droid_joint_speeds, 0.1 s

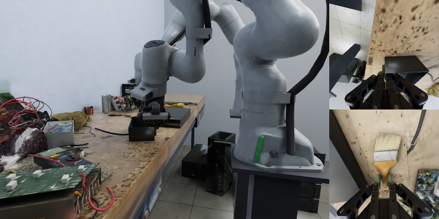R joints 16 34 -7 -115 10 149 -75, 594 -229 16, 1 3 -100, 98 -20 0, 26. L joints 26 14 -47 -157 -68 177 -63, 369 201 28, 11 -27 -96, 93 37 0, 3. Camera 98 987 275, 27 -94 -19, -96 -28 0

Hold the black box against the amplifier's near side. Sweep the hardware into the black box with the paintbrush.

[0.00, 0.00, 0.00, 0.00, 0.00, 0.00, 0.00, 1.00, 0.00, 0.00, 0.00, 0.00, 0.00, 0.00, 0.00, 1.00]
